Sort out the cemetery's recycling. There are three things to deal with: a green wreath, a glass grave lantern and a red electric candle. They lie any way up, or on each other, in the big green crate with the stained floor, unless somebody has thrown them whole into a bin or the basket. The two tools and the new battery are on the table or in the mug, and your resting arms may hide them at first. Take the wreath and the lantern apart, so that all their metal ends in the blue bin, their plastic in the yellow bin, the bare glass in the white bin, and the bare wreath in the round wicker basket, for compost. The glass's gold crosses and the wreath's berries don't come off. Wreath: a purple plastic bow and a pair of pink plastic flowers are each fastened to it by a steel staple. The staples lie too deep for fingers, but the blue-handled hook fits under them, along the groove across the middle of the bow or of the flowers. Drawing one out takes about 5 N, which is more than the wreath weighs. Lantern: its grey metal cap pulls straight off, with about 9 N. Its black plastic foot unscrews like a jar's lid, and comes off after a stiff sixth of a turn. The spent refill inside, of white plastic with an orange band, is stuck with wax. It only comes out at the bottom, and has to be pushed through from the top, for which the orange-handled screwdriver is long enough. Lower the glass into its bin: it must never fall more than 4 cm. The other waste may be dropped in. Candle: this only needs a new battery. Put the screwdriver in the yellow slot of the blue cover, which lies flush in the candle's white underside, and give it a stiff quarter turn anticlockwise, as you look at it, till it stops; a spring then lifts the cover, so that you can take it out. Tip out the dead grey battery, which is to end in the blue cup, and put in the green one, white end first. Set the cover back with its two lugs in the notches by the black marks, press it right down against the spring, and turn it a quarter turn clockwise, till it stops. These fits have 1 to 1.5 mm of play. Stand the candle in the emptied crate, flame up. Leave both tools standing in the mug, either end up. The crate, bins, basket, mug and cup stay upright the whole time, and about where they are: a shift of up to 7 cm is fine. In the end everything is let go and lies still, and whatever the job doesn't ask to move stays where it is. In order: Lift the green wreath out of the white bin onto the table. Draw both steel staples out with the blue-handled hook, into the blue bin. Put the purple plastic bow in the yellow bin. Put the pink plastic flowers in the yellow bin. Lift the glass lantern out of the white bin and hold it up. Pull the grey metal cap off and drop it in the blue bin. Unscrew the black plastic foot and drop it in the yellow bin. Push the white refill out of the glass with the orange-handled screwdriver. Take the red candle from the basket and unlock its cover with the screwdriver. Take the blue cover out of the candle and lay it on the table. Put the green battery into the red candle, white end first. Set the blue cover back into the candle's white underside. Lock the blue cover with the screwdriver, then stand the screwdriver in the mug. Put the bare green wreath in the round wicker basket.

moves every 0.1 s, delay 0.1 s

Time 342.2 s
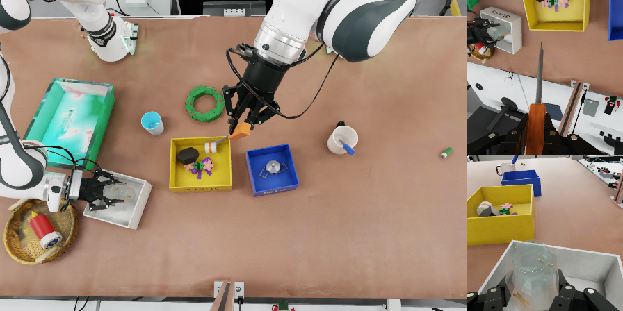C571 R404741297587550501500501400055e342637394 L499648313461575446591539489021e618602422

R502509495
R502508496
R502507496
R502507496
R502507496
R502508496
R502508497
R502508497
R502508497
R502508497
R502508497
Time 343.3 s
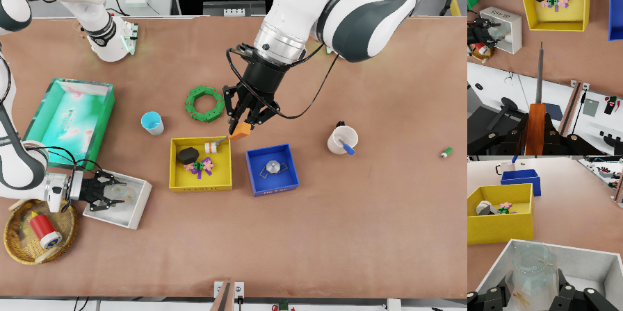C571 R404742297587550501500501400055e342638393 L499648313461575446591539489021e618602422

R502507497
R502504497
R500502497
R499500498
hold
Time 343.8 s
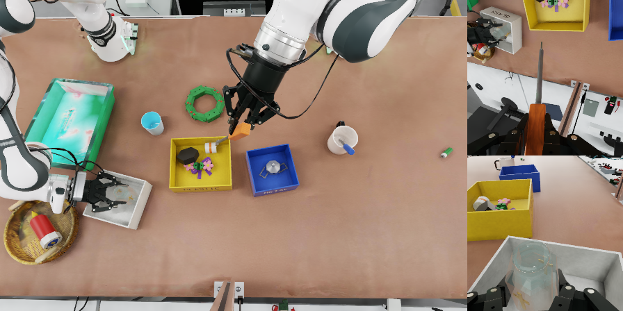C571 R404744296586552501501500400055e344638393 L499648313461575446591539489021e618602422

hold
R499500501500500500517
R499500501500500500517
R499500501500500500517
R499500501500500500514
